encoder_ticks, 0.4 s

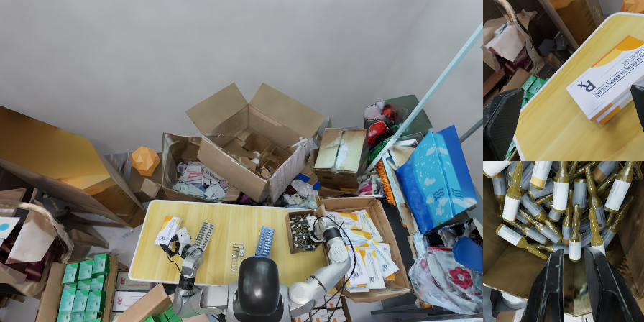R joints -82 -68 88 27 107 73 5, 265 -247 104, -3 11 -99, 13 -99 -11, 14. L joints 2 42 15 -31 -56 59 72, 235 382 144, 46 81 -36, 66 -58 -48, 81. Camera -87 45 1249, 57 3 -82, 5 -100 0
1110,1278,3048,2358,3262,2880,2099,14,2070,2524,2224,1691,1411,2718,2864,81

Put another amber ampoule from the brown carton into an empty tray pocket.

1188,1303,2966,2376,3216,2870,2088,13,2070,2524,2224,1691,1411,2718,2864,82
